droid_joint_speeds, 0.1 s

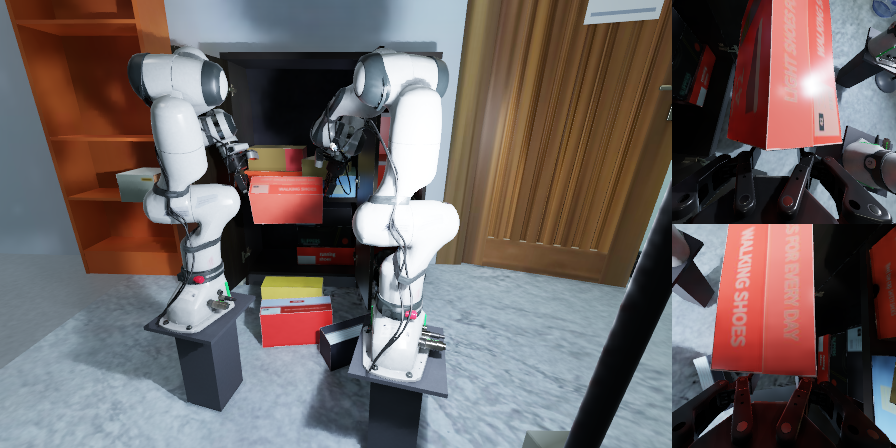R joints 22 -3 11 -129 25 141 -97, 476 53 604, 12 38 -91, 91 32 26, 57. L joints 33 -23 -12 -143 -25 107 101, 373 346 601, -4 -39 -92, -93 -33 18, 57. Camera -730 -333 921, 91 26 -33, 27 -96 1

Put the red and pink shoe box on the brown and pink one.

[-0.03, -0.09, 0.03, 0.09, 0.02, -0.07, -0.02, 0.37, -0.01, -0.14, 0.06, 0.10, 0.01, -0.09, -0.03, 0.37]
